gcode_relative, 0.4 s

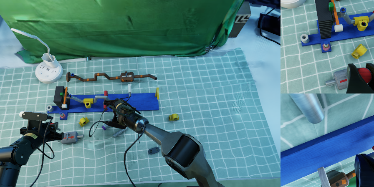R 412 53 46, 58 20 -79, 16 92 35, 0. L 269 285 183, 62 -9 -78, -17 -99 -2, 18. Camera 48 -27 902, 43 -3 -90, -3 -100 2

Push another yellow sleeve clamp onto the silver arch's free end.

T1 G91 G1 X-19.6 Y24.9 Z29.1 A20.4 B8.8 C-7.9 S0.0
T2 G91 G1 X-28.8 Y21.9 Z6.0 A-0.8 B-1.0 C6.1 S2.2
